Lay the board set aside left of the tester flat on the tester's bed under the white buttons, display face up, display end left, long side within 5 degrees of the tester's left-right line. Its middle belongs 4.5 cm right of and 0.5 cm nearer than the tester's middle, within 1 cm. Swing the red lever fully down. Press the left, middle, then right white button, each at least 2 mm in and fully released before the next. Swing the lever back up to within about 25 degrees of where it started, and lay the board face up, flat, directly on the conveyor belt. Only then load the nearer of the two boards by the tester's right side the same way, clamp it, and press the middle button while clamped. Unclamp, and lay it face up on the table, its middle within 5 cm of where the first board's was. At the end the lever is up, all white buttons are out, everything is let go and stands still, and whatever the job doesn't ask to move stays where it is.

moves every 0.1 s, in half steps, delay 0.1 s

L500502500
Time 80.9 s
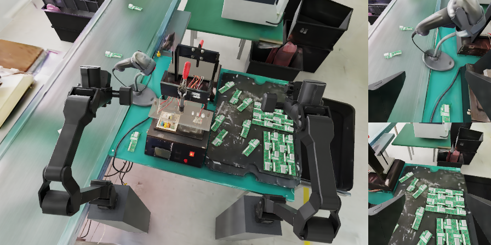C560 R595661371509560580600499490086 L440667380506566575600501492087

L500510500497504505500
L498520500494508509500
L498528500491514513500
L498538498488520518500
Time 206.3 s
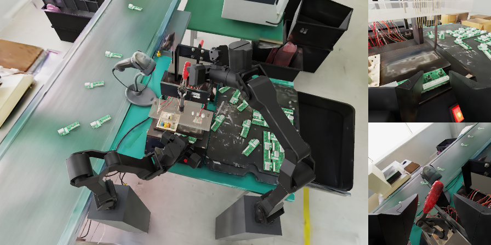C560 R511637382429538559570542558050 L516711349559534573577502436034

L498494489
L497494493
L500496498
L502496500
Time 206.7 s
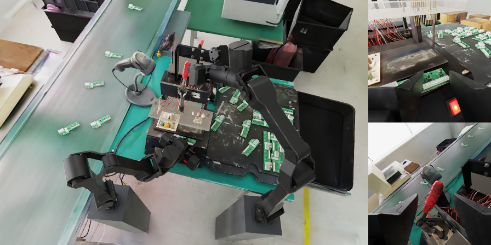C560 R511637382429538559570542558050 L515711347560535572577502436034

L502502500
L502504500
L502504500
L502502502
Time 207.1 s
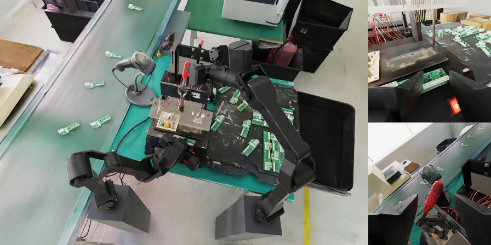C560 R511637382429538559570542558050 L515712347560534572577502436034

L502498502500502498517
L500494500500502498517
L500494500500500498511
L502496500
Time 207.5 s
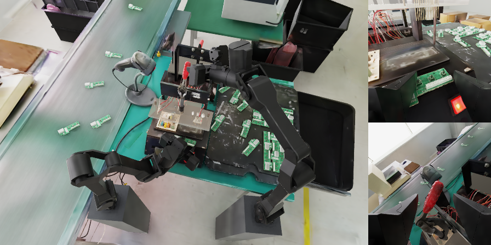C560 R511637382429538559570542558050 L515713347560534572576502435051

L504494501
L502496500
L500494500489496506500
L500488500475490511500
L498492498469486514500
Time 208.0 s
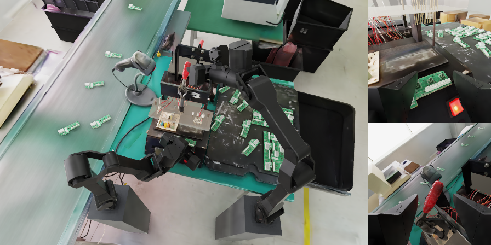C560 R511637382429538559570542558050 L515712347556542571578500438051

L498498498469486514500
L498500500471486513500
L500500500471484514500
L498500500473482515500
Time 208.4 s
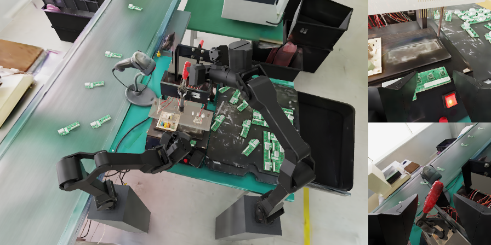C560 R511637382429538559570542558050 L515711347544561566585496447051

L498500498472482517500
L498502498472484517500
L498502500473484515500
L498502500473484515500
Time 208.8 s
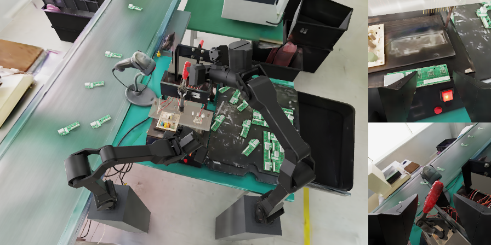C560 R511637382429538559570542558050 L515712347528577557591498458051

L498502498473484515500
L498502498471484514500
L498504498471484514500
L498500498482490509500
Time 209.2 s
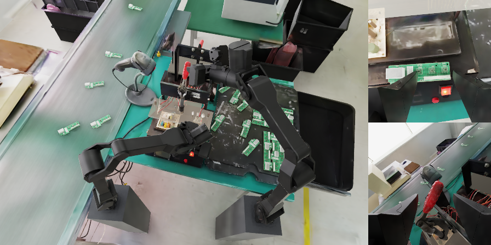C560 R511637382429538559570542558050 L515712347513589543595501470051

L500498500495496503500
hold
hold
hold
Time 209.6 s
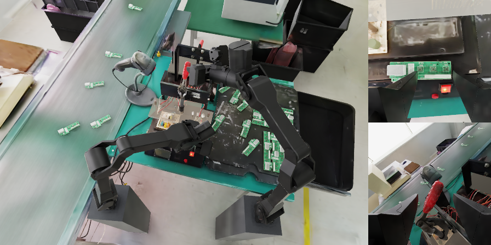C560 R511637382429538559570542558050 L515712347510591541596502472051

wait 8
L502502498
L505506497
L505508497498498500500
L500508498
L500506498
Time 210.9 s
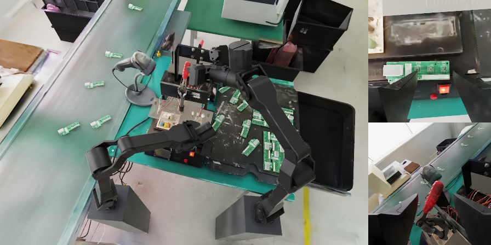C560 R511637382429538559570542558050 L515713347510591541596502472051

L500508498
L500506500
L500508500
L500500500
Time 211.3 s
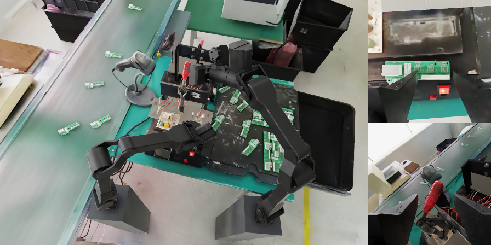C560 R511637382429538559570542558050 L516714347511590541596501472051

L500500500
hold
L498504500
hold
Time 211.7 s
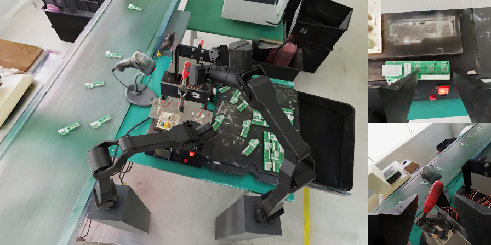C560 R511637382429538559570542558050 L516714347511591541596501472051

L498502500
L498502498500500500494
L500500498500500500494
L498500500500500500488
L500500500500500500488
L500500500500500500489
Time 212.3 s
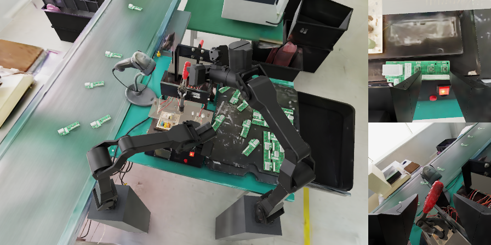C560 R511637382429538559570542558050 L516714347510590542596502472038

L500500500500500500491
L500500500500500500492
L498502500500500500494
L500502498500500500494
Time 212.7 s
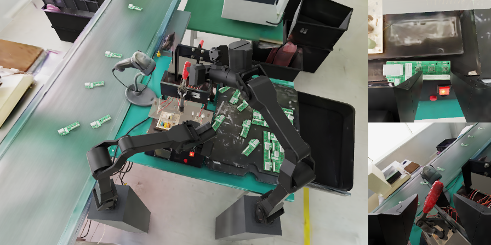C560 R511637382429538559570542558050 L516714347511590542596502472036

L500502498500500500504
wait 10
L498496498
L499492496
L497484485
L495476474
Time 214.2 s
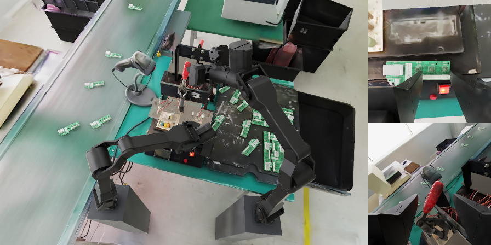C560 R511637382429538559570542558050 L515713346510591541596502472036

L465460483497510505500
L435446497494518509500
L419440506491524513500
L422442503491524513500
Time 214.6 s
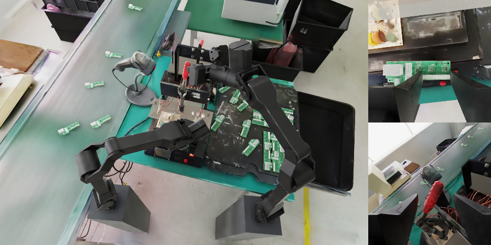C560 R511637382429538559570542558050 L505704344509593535593505463036

L424442503491524513500
L424442503491524513500
L424440503492524511500
L422442501491522513500
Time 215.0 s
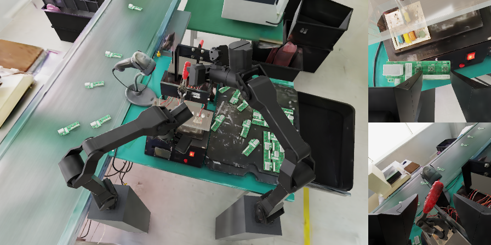C560 R511637382429538559570542558050 L490693344506596526585509448036

L422440503491522513500
L422440503491524513500
L453464501496514507500
L485486501
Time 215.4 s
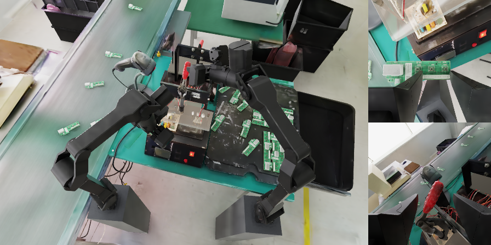C560 R511637382429538559570542558050 L476683344502598519575511435036

hold
L500496502
hold
hold
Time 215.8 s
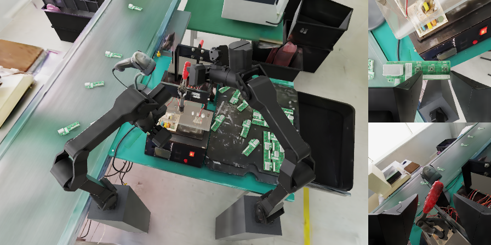C560 R511637382429538559570542558050 L477683344502598519576511436036

L500500502
L497504504498504500500
L495510505496508499500
L490518508496512501500
L488526510493516503500
L485530511493520503500
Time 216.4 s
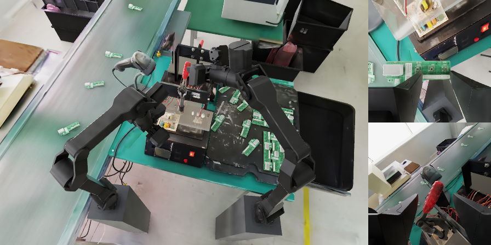C560 R511637382429538559570542558050 L475685346503599517572509432036

L481534513492524500500
L479538512490526500500
L477540514490528498500
L473544513490528498500
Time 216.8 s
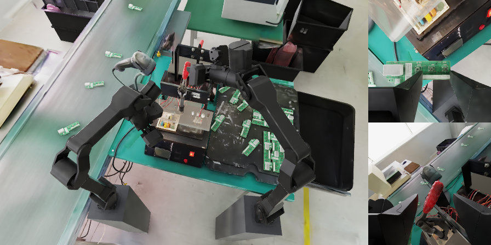C560 R511637382429538559570542558050 L471692348505599509560504420036

L471548513491530496500
L469548510493532494500
L467548510493532493500
L466548505494534491500
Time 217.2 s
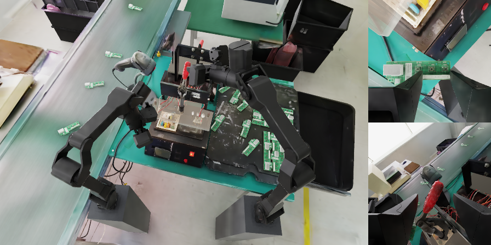C560 R511637382429538559570542558050 L465701350511599501542496409036

L467548503494534489500
L467546502498532487500
L468544498499530485500
L470542496501530486500
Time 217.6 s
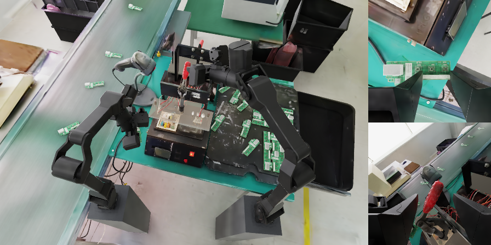C560 R511637382429538559570542558050 L458710350519598494520490403036

L471540494503530484500
L471538494505528485500
L475534493505524485500
L479530494505522487500
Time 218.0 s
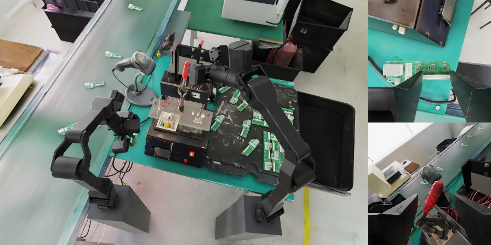C560 R511637382429538559570542558050 L451718348531595491497491400036

L482526490507520487500
L483522493508516489500
L487520493506514489500
L491516494506512491500
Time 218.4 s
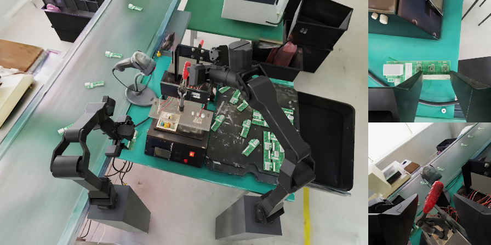C560 R511637382429538559570542558050 L447723346538592491485496401036

L493510494505508495500
L496506497503504496500
hold
hold
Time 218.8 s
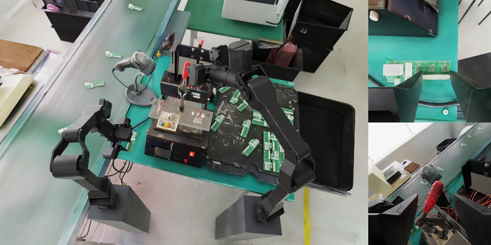C560 R511637382429538559570542558050 L446724345541591491482499402036

hold
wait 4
L500504502
L499506504
L501506506
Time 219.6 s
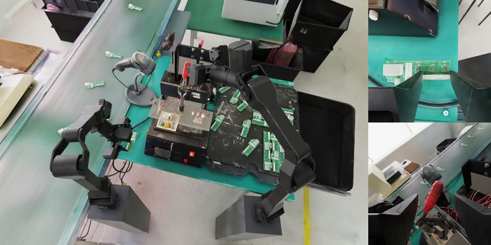C560 R511637382429538559570542558050 L446724345541591491482499402036

L501508504
L501508506
L501508504
L503506505
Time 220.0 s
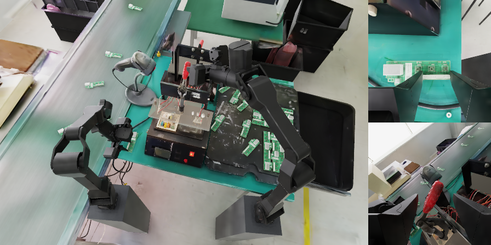C560 R511637382429538559570542558050 L446726346541591491482499402036

L503506507
L501508504
L501508504
L501506504
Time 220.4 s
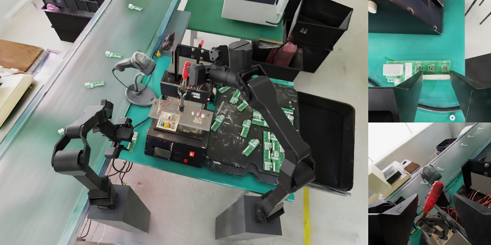C560 R511637382429538559570542558050 L447728347541591491481499402036

L501506506
L501506506
L501508504
L501506506
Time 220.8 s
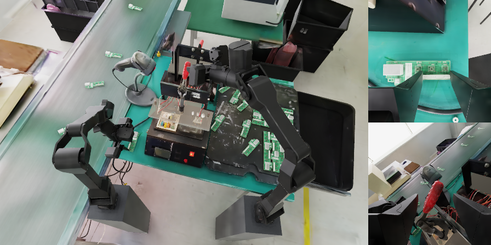C560 R511637382429538559570542558050 L447729348541591491481499402036

L501508504
L501506504
L501506504
L502508502
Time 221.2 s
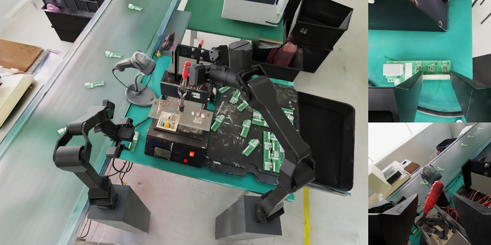C560 R511637382429538559570542558050 L447731349541591491481499402036

L500506500
L500506500
L500500500
L500500500
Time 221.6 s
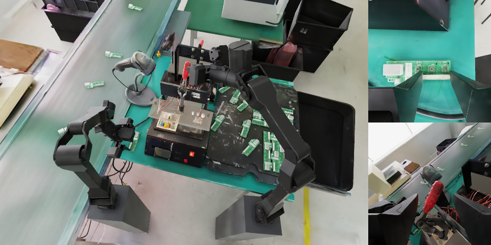C560 R511637382429538559570542558050 L447731349541591492482499402036

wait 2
L500498500
L500494500
L498496500500500500517
L500498500500500500517
L502498500502500500511
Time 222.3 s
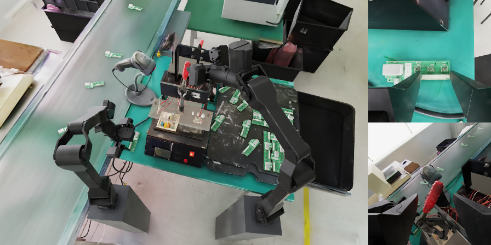C560 R511637382429538559570542558050 L447731349541591491482499402055

hold
hold
L500498500
L500484502
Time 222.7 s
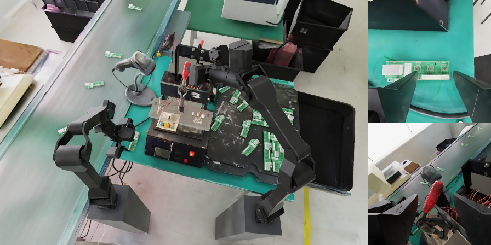C560 R511637382429538559570542558050 L447731349540591492482499402052

L500472500
L485450503
L471436504
L462428505
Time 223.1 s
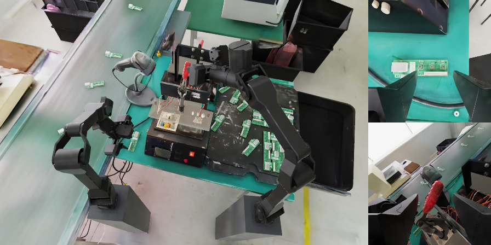C560 R511637382429538559570542558050 L444722350541591492482499402052

L463430503
L479458502
L494486501
hold
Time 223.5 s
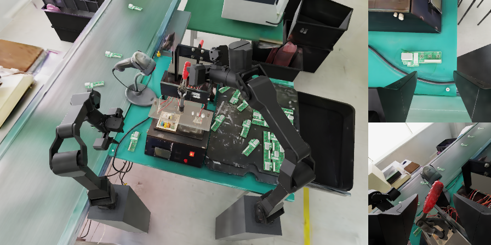C560 R511637382429538559570542558050 L440713350541591492482499402052

hold
hold
hold
hold
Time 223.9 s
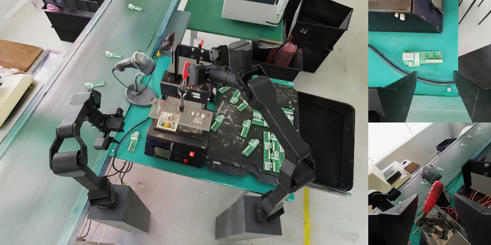C560 R511637382429538559570542558050 L440713351541591492482500402052

hold
hold
hold
hold
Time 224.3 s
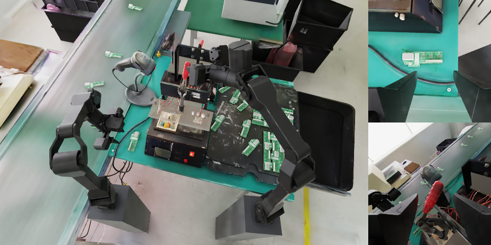C560 R511637382429538559570542558050 L440713351541591492482500402052

hold
hold
hold
hold
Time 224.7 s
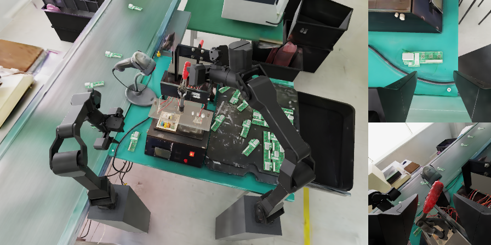C560 R511637382429538559570542558050 L440713351541591492482500402052

hold
hold
hold
hold
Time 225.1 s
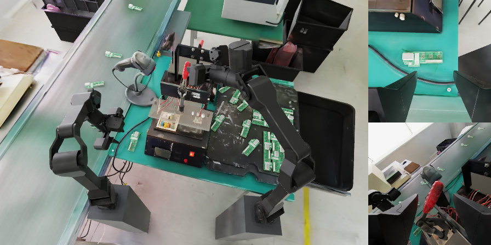C560 R511637382429538559570542558050 L440713351541591492482500402052

done
